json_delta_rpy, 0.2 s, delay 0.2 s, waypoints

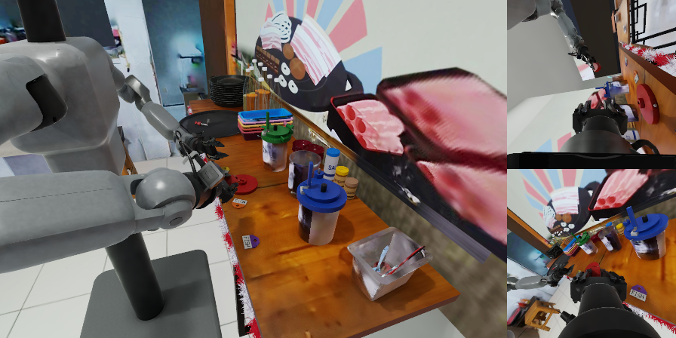R 382 -192 184, 52 72 -45, 47 -69 -56, 26. L 404 56 151, 43 -87 24, 27 -13 -95, 41. Camera 266 -771 590, 25 81 -53, 96 -29 -1

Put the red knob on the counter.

{"right": {"position": {"x": 33.8, "y": 102.9, "z": 5.5}, "rotation": {"roll": 18.6, "pitch": 11.9, "yaw": 14.4}, "grip": 0.00}, "left": {"position": {"x": -8.0, "y": -8.6, "z": -7.4}, "rotation": {"roll": -0.9, "pitch": -1.3, "yaw": -1.6}, "grip": 0.48}}
